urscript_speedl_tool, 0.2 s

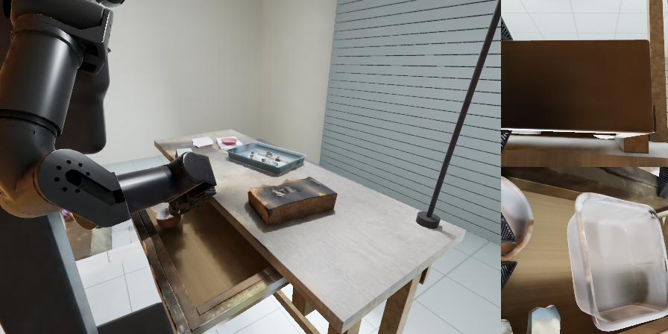R -240 462 748, -44 71 54, 84 11 54, 16. L -479 496 924, 83 20 53, 17 -98 11, 73. Camera 390, 0 38 93, 100 0 0

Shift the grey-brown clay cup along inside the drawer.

speedl(in_tool([-0.009, 0.003, 0.021, 0.00, 0.00, 0.00]), a=5) # right
rq_move(255) # right
speedl(in_tool([0.000, 0.000, 0.000, 0.00, 0.00, 0.00]), a=5) # left
rq_move(175) # left
